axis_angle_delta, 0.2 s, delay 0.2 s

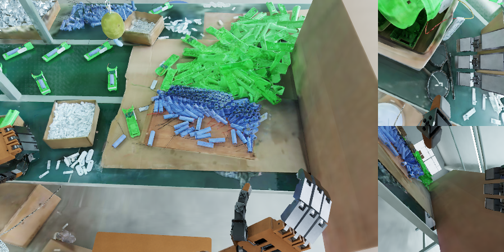R 327 -425 158, 94 3 -34, -3 100 0, 114, tips -129 -30 147, -226 -162 111, -203 -195 108, -176 -221 96. L 433 473 28, 1 23 -97, 99 -14 -2, 47, tips -133 60 128, -142 114 127, -117 140 127, -91 164 115. Camera 65 -226 884, 56 5 -83, 5 -100 -3

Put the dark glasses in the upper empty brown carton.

right position: -0.1 -0.2 -0.1; thumb: 0.0 0.0 0.0; index: 0.1 0.1 0.1; middle: 0.1 0.0 0.1; ring: 0.1 0.0 0.0
left position: 1.8 1.0 -0.5; rotation: 0.45 -0.29 -0.85 4.4; gripper: 4.6; thumb: 0.0 0.0 0.0; middle: 0.0 0.0 0.0; ring: 0.0 0.0 0.0
